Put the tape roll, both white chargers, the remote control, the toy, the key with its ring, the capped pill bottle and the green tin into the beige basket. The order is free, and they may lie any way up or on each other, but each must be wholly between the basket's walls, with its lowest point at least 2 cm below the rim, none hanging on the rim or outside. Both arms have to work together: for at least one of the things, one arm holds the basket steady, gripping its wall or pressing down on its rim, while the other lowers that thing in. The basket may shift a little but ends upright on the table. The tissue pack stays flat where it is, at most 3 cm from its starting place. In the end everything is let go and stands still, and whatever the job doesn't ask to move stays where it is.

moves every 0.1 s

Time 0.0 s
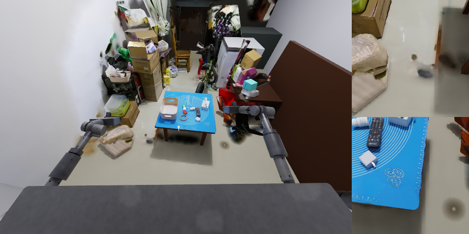C548 R602664417498568573600501502078e610625271 L386671399497566575600500503078e386627251 E500548

B505500500
L496500500 B510500503
L495500499 B515500505
L497499499 B518500506
L497499500 B518501506
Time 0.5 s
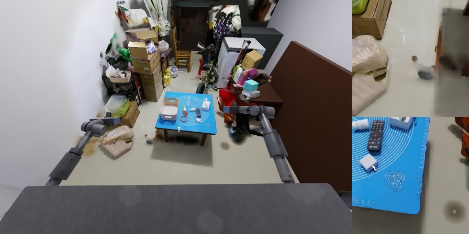C547 R605660423498568573600501502078e612621277 L389667406497566575600500503078e389623257 E500548

L497500500 B518501506
L497500500 B518501506
L497500500 B518501507
L497500499 B519501507
B519501507
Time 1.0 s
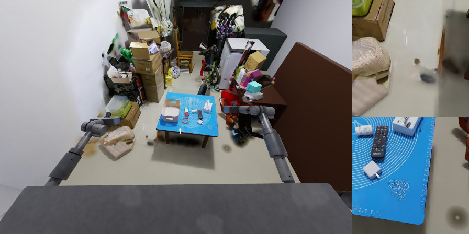C548 R600664418498568573600501502078e608625272 L384671398497566575600500504078e385627250 E500548

B519501507
B518501506
B518501506
B518501506
B518501506
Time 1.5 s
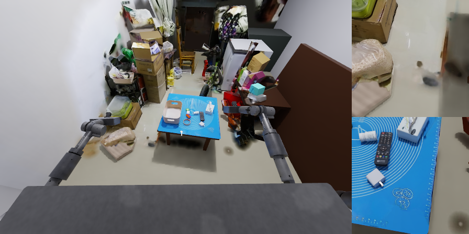C548 R600664416498568573600501502078e607625270 L384671398497566575600500503078e384627250 E500548

B518500507
B518500507
B518501507
B518501507
B518501507
